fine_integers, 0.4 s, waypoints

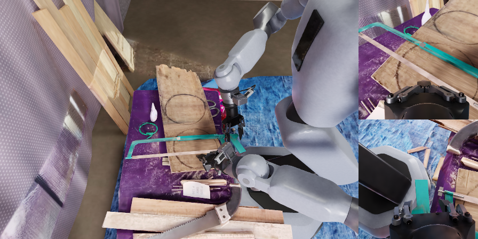R 189 -44 59, -20 42 -89, 88 48 2, 57. L 354 47 69, 53 -52 -67, -70 -71 0, 0. Camera 406 527 938, 3 -61 -79, -100 -4 0
18909,-4405,5931,-13801,-23406,-3664,5665,35419,4706,6902,24208,-9972,10821,0

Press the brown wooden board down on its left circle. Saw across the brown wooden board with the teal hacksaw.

18246,-3619,4502,-13767,-23350,-3657,1493,35172,4994,5215,24231,-9978,10800,0
